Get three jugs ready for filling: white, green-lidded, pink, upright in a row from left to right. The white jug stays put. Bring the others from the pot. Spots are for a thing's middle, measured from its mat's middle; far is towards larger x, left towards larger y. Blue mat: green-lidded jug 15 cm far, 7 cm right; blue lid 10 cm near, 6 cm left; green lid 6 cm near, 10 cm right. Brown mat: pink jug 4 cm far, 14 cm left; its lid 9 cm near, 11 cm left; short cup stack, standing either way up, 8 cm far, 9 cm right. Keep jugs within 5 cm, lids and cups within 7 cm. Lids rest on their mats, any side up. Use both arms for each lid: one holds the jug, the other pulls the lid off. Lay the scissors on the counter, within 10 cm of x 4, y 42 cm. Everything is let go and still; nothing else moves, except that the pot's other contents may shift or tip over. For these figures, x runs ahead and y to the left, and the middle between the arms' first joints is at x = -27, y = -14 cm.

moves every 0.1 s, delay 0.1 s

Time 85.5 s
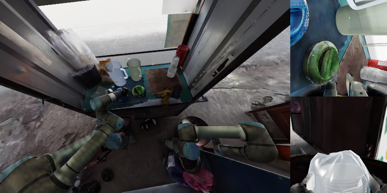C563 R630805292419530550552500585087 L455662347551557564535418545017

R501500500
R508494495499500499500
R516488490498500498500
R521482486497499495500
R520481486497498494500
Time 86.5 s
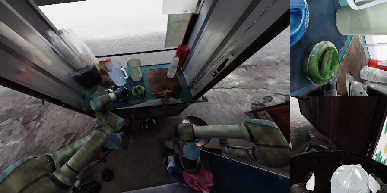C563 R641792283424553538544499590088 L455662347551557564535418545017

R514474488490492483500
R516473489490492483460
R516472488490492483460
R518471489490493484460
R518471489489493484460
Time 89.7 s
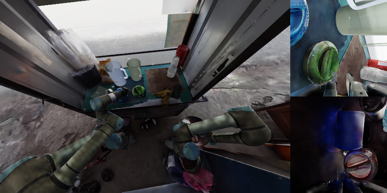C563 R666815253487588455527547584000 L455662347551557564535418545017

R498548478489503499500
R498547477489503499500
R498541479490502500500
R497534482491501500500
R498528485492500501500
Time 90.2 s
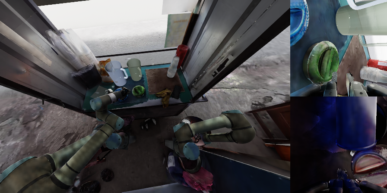C563 R666836244486580442531559574000 L455662347551557564535418545017

R498526486493500501500
R498524487494500502500
R498523487493499502500
R498522487493499502500
R498521487493499502500
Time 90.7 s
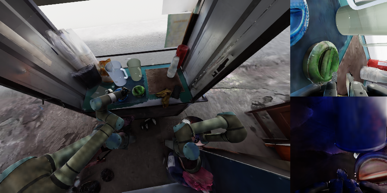C563 R665847237485573433529568568000 L455662347551557564535418545017

R497519489494500501500
R498517489494500501500
R497516490494499502500
R498516490494499502500
R498515492495499502500
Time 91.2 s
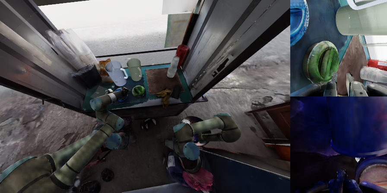C563 R665855233484566426527575561000 L455662347551557564535418545017

R498514493497500501500
R498513495498500501500
R498513495498500501500
R499508497
R499504498
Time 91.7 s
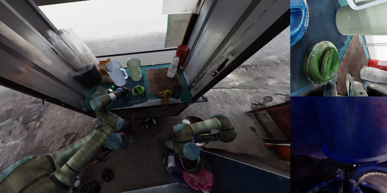C563 R664861230484562423525578558000 L455662347551557564535418545017

hold
hold
R502499502501499499500
R505497505503499497500
R509497508505499496500
R512498510507499495500
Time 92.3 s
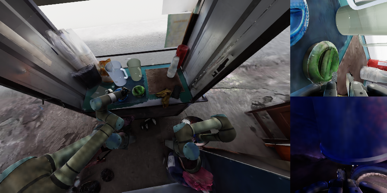C563 R665861231485564424526576559000 L455662347551557564535418545017

R512499510507498495500
R511499510507498495500
R511500511507499496500
R511500512507499496500
R511500512507500496500
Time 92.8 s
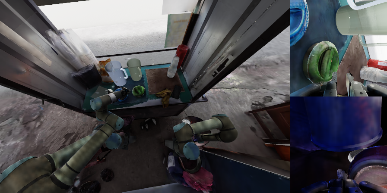C563 R670861236492573432529567568000 L455662347551557564535418545017

R510499511507499496500
R507499507504500497500
R503499502
hold
hold
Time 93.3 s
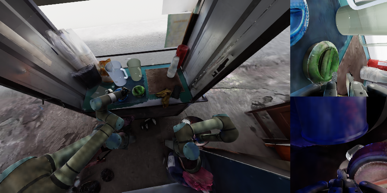C563 R673861239495577437532561572000 L455662347551557564535418545017

hold
R501500508504500500500
R502500515508500499500
R504501520510498499500
R506501519510496499500
R509501518509494500500
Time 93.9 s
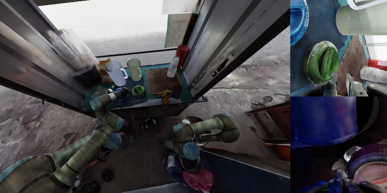C563 R673862244497583444531554578000 L455662347551557564535418545017

R510500518509492500500
R512501517508490501500
R511501517508489501500
R512501517508487502500
R511500517508486502500
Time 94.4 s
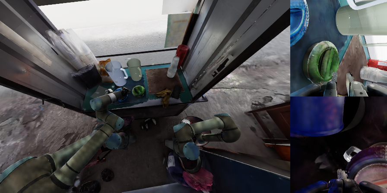C563 R678862253503589455518544588000 L455662347551557564535418545017

R510500517507485503500
R509501517507484503500
R508501519507485503500
R507501520508485502500
R504500520507487502500
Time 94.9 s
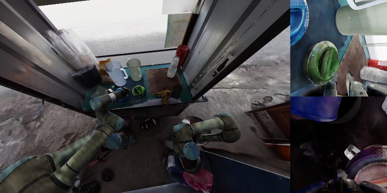C563 R682862261508594467494533594000 L455662347551557564535418545017

R504500520508486502500
R502496508502489503500
R501491497498490503500
R497485492495488505500
R494482496498485507500
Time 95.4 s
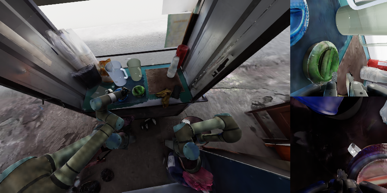C563 R683861265509596473475529593000 L455662347551557564535418545017

R492482500499484508500
R492483501499485508500
R495490501499491505500
R498495500500496502500
R499499500
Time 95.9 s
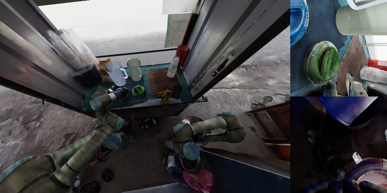C563 R680854265505596472454527585000 L455662347551557564535418545017

hold
hold
hold
hold
R496502500500493503530
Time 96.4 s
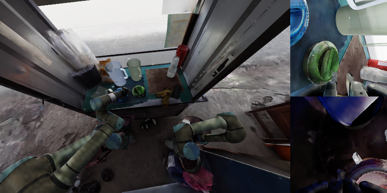C563 R680854264505596472454527585000 L455662347551557564535418545017

R492505500500486505530
R488507499500481507529
R485508499499481508518
R485507499499481508506
R485508499499481508500
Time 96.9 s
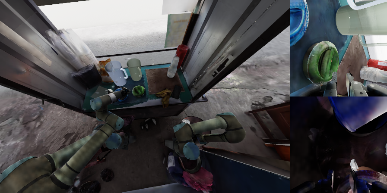C563 R676856265503596473434522572030 L455662347551557564535418545017

R486509498500481508500
R486510499500481508500
R488515498500483507500
R490520498499486506500
R495525498499492504500
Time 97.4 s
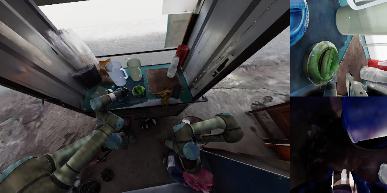C563 R671860264500596473414514549030 L455662347551557564535418545017

R498526497500496502500
R500523497
R500519497
R500515498
R499514497
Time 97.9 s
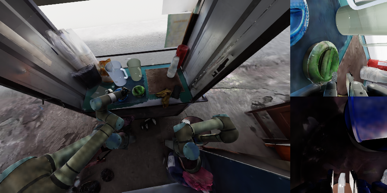C563 R671870263500596473411512544030 L455662347551557564535418545017

R498509498
R498505498
R498502499499500500470
R498501499499500500470
R498501499499500500471
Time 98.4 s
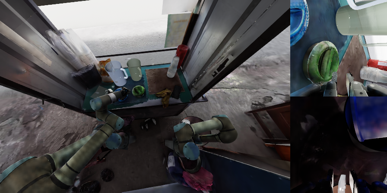C563 R671872263500596472411513544022 L455662347551557564535418545017

R498501500500500501485
R498491500500500501488
R497481500500500501488
R498473500500500500488
R499473500
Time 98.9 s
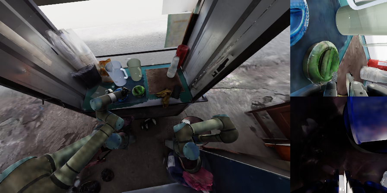C563 R670868263499596472411512544011 L455662347551557564535418545017

R499483500
R500492500
hold
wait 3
R496485498502500503490
R492469496504500507490
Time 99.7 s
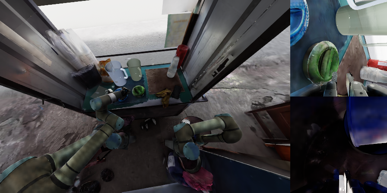C563 R669862263499596472411512544011 L455662347551557564535418545017

R489455493505500508490
R489453493504500507490
R488446493502500504490
R488439493
R487435493
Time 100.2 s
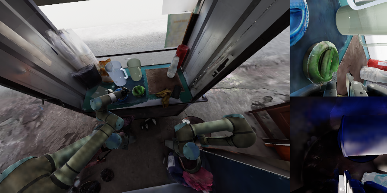C563 R664841260489597477411501545011 L455662347551557564535418545017

R487435493
R487435494
R488435494
R488431495
R488428497
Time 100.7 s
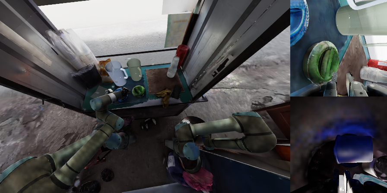C563 R658811257489597478411500545011 L455662347551557564535418545017

R488424499
R489424500
R487425502500501500490
R486425503500502500490
R482425505500504500490
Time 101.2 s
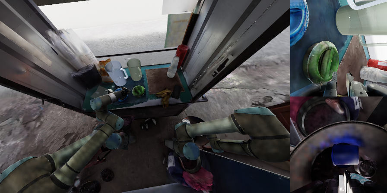C563 R653777257489597477411500545011 L455662347551557564535418545017

R479425507500504500490
R475428509500506500490
R473429511500506500490
R472430511500508500490
R472429512500507500490
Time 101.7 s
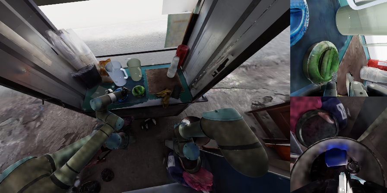C563 R642744260487597478415500553011 L455662347551557564535418545017

R471429511500508500490
R471429512500508499490
R471430512500508499490
R471430512500507500490
R467432513501504500490
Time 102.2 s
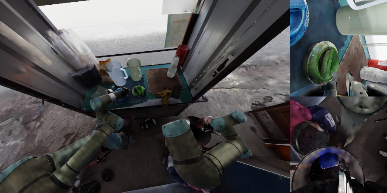C563 R628711265484597480422500563011 L455662347551557564535418545017

R464434514
R457439517500497499490
R453441518500494500490
R447448520500488500490
R445452521500485500490
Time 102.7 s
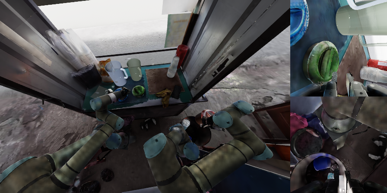C563 R609682272485597480421500561011 L455662347551557564535418545017

R442461523500481500490
R442465523500479500490
R442471525500478500490
R444474527500478500490
R445478534500478500490
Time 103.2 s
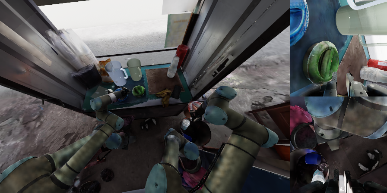C563 R582665282492597477406500533011 L455662347551557564535418545017

R446480539500478500490
R449484549499478500490
R451488556500479500490
R457494564500481500490
R461498567500483500490
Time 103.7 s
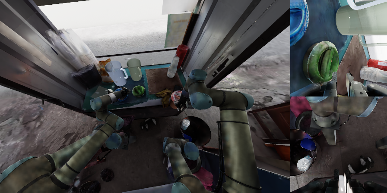C563 R558658302500597475400500499011 L455662347551557564535418545017

R468503571499485500490
R472506572500486500490
R477509573500487500490
R478510574500488500490
R478510575500488500490
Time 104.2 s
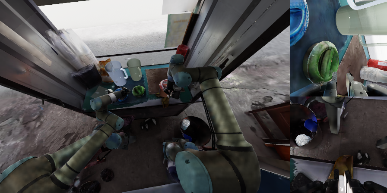C563 R544659334506597476403500477011 L455662347551557564535418545017

R478511575500488500490
R478511574500488500490 L517502515504496499500
R478511574499489500490 L533503530507491497500
R478511574499489500490 L547505542510488495500
R478511574500488500490 L546505543510487495500
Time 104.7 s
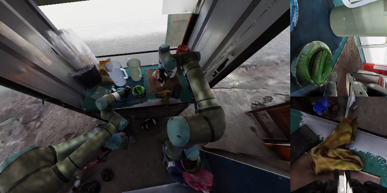C563 R533663368510597477409500459011 L463663354547552571531415542017

R479511569500489499490 L547506543510488495500
R480512565500490499490 L547505543510487495500
R486513547499493500490 L547504542510488495500
R491513532500495500490 L548504542511487495500
R495513517 L547505543511487495500
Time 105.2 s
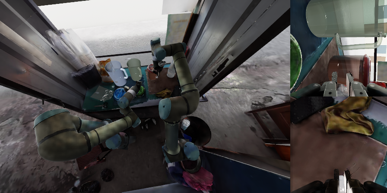C563 R524668395514597479416500446011 L484665374535536587516407532017

R495515514 L547505543511487495500
R497516512 L546505542510488495500
R497517512 L546505541510488495500
R498511508 L528504526506492497500
R499506504 L512502511502497499500
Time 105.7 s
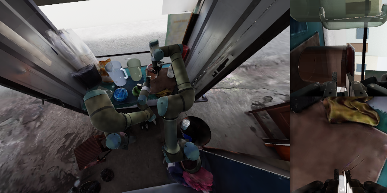C563 R522674401514597479417500445011 L504667393519518596504402518017

hold
R500502500
R500502500
R500502500
hold
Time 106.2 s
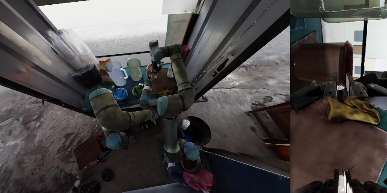C563 R522674402514597479417500445011 L506667394518518597504402517017

hold
R500501500500500500529
R500501500500500500529
R500501500500500500529
R500500500500500500520
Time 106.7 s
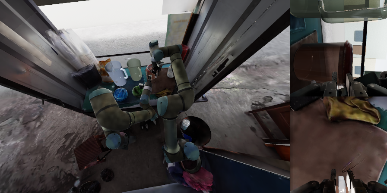C563 R522675402514597479417500445026 L505667394518518597503402517017

R500500500500500500508
hold
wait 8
R501499500508500506500
R501498499517500511500
R502497496524500515500
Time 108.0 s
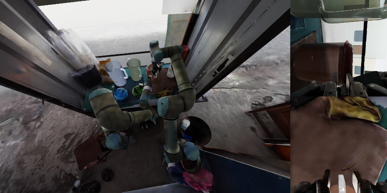C563 R522675402510598484417500445040 L505667394518518597503402517017

R502497497525500515500
R503498497525500516500
R503497498525500516500
R502497497525500516500
R502497497524500516500
